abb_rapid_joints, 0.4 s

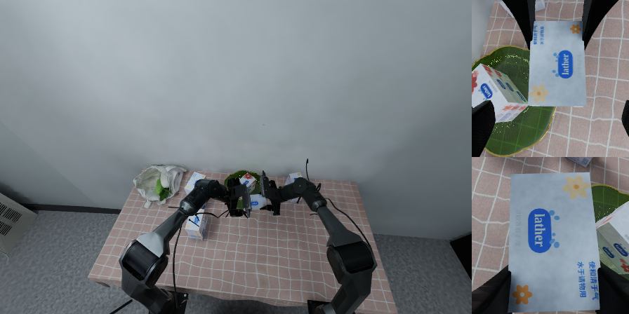R joints 15 105 -84 39 59 -102, 374 -63 180, 12 58 -81, 96 12 24, 56. L joints -26 97 -83 -28 52 70, 348 27 234, 29 -52 -81, -96 -15 -25, 99. Camera -43 29 962, 65 4 -76, 7 -100 1
T_ROB_R: MoveAbsJ [15.0,105.1,-83.9,38.9,58.8,-102.4], vmax, fine, tool0;
T_ROB_R: g_MoveTo 55.7;
T_ROB_L: MoveAbsJ [-26.0,97.3,-83.2,-28.4,51.6,70.0], vmax, fine, tool0;
T_ROB_L: g_MoveTo 98.9;

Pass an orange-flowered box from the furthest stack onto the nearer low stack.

T_ROB_R: MoveAbsJ [15.5,105.0,-85.2,38.5,60.3,-102.1], vmax, fine, tool0;
T_ROB_R: g_MoveTo 14.8;
T_ROB_L: MoveAbsJ [-26.3,97.1,-82.8,-28.9,51.6,70.4], vmax, fine, tool0;
T_ROB_L: g_MoveTo 99.7;
